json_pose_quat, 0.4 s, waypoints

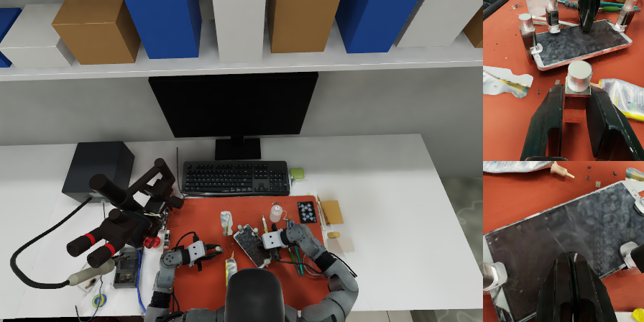R 227 -23 28, -16 75 -64, 97 23 3, 0. L 207 130 61, 26 -88 -39, -96 -28 1, 16. Camera 74 25 978, 47 3 -88, 2 -100 -2
{"right": {"position": [0.227, -0.023, 0.028], "rotation": [0.326, -0.557, -0.713, -0.273], "gripper": 0.000}, "left": {"position": [0.207, 0.130, 0.061], "rotation": [0.332, 0.669, -0.498, 0.441], "gripper": 0.016}}

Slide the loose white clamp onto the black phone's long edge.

{"right": {"position": [0.224, -0.030, 0.016], "rotation": [0.323, -0.573, -0.709, -0.254]}, "left": {"position": [0.200, 0.109, 0.077], "rotation": [0.332, 0.673, -0.491, 0.442], "gripper": 0.000}}
